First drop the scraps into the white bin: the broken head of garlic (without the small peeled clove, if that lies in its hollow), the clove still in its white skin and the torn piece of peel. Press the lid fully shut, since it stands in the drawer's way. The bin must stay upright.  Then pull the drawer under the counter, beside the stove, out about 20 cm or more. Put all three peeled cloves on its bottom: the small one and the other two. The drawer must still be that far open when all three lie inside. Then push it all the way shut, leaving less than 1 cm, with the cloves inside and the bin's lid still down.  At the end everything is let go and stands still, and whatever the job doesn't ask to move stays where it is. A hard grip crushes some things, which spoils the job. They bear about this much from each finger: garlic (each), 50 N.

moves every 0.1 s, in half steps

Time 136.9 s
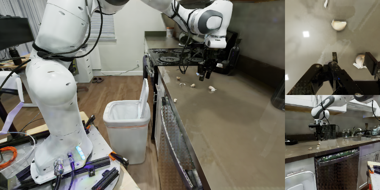C529 R583577423499600501583500555052e474484380

R561512493
R555512496
R549512497
R546512497496502498500
R545514498
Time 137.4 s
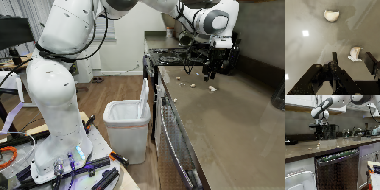C529 R589577421499600501584501554052e478488381

R545514498
R540514498498504497500
R535514501
R529512502
R525512504
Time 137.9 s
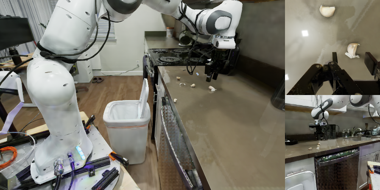C529 R591577420499600501585500553052e480490381

R523510503
R523512503
R520512503
R515510503
R510504501
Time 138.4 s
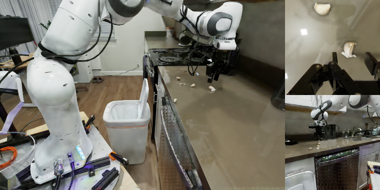C529 R594579421500600500584500554052e481492382

R504500500
R500496500
R497494499
R495496499
R495498499
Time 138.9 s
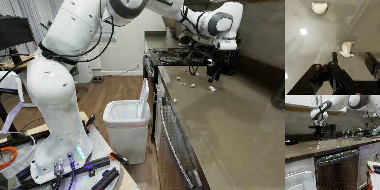C529 R595579421500600500585500553052e482493382

R495500499
R495498499
R495498499
R495498499
R495498499
R497518502
R498534504
R499540505
R502544508
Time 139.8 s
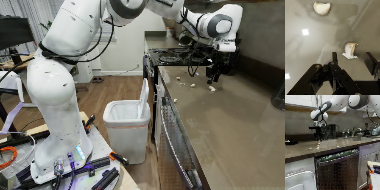C529 R594581420499600500585501552052e482493382

R506544510
R509542511
R510532510
R510530510
R511528512
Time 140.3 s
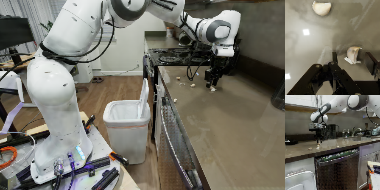C529 R593586420498600499585502552052e483495383

R511528512
R511530512
R510528510
R509522511
R509518511
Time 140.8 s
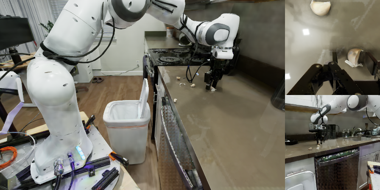C529 R593589420498600498585502552052e483496383

R510514513
R510512513
R510512513502498496490
R508510509502498496490
R506508506501498497493
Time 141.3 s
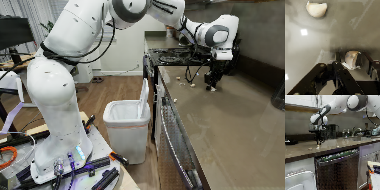C529 R594590421500600499585501553041e483496383

R504504502
hold
hold
hold
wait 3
R499500498500500500460
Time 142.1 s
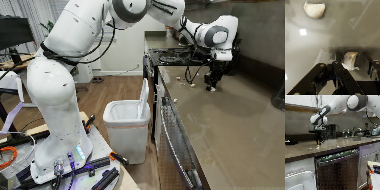C529 R595590422500600500585500553040e484496383

R499500498500500500460
R499500498499500503462
R496502498499500503473
R496502498499500503476
R496502498499500503476
R496502498499500503476
R496502498
R496502498
R498502497
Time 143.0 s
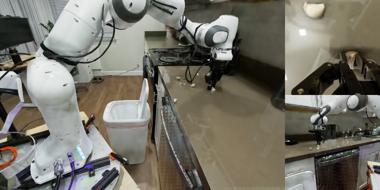C529 R595590422500600500585500553024e484496383

R498502497
hold
hold
hold
hold
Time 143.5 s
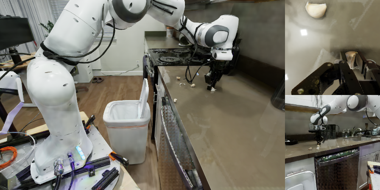C529 R594590422499600500585501553024e483496383

hold
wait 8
R491458505
R483414510500498500490
R456410523
R432410534
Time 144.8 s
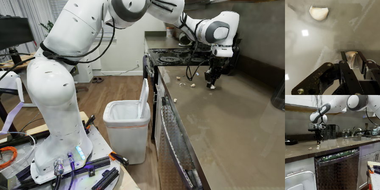C529 R593587422498600500585502553024e483496383

R410424540500498496490
R418446526
R411462521
R410472519
R403478523499502494490
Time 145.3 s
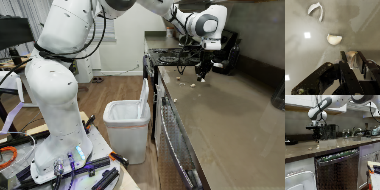C529 R581581430497600500583503556024e475488384

R419476519501502493490
R413474522501502493490
R408474525501504493490
R399474530501504493490
R416474522501502493490
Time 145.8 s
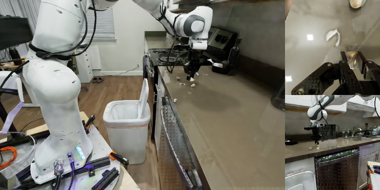C529 R566581436496600499583504556024e467481383

R414474526502502492490
R409476526502502492490
R402476530502502492490
R417476524502502492490
R414476526502502492490
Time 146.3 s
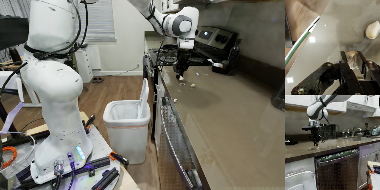C529 R553582443496600498582504557024e460476382

R412476527502502492490
R402476530504502491490
R420476525504502491490
R415476525504502491490
R414476526504502491490
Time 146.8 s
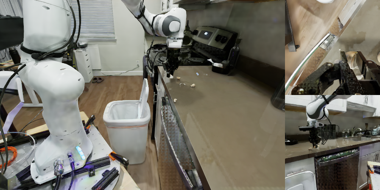C529 R541582448496600498582504558024e455473380

R405478531502502492490
R420476525502502492490
R418476526504502491490
R416478527504502491490
R407480530504502491490
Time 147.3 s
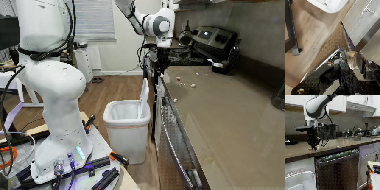C529 R526582455496600498581505558024e449470378

R422478524504502491490
R420482525504500491490
R418484526504500491490
R409488531504502491490
R426486524504502491490
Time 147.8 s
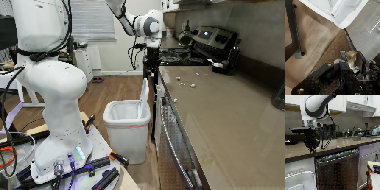C529 R512584461496600497581505559024e445469378

R425492526506502490490
R425498526506500490490
R416504530506500490490
R431500523504500491490
R430506526505502493490
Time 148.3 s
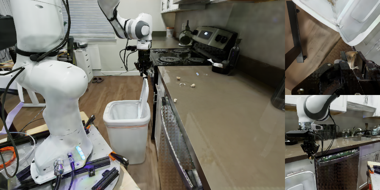C529 R500587467496600497580505559024e443469379

R432514527505502493490
R427524533507502492490
R440518527507502492490
R441530529505500493490
R443536530505500493490
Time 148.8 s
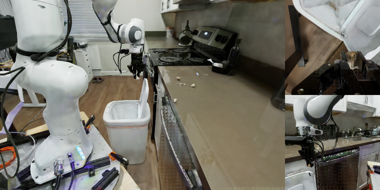C529 R488594472497600497580504560024e441470381

R441546534505500493490
R452536529505502493490
R452542529505502493490
R455548530505502493490
R453558534507500492490
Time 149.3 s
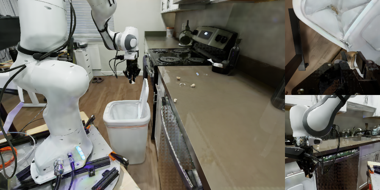C529 R479605476497600497580504560023e441473388

R461544529505500493490
R463550528506500494490
R467552528506500494490
R466560533508500493490
R471546530506502494490
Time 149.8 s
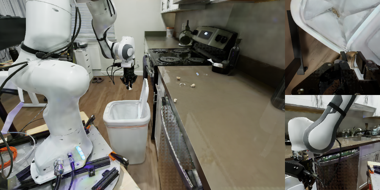C529 R474619479497600497579504561023e442478396

R470552533506502494490
R472556536506500494490
R470564540508500493490
R475548537506500494490
R473552538507500496490
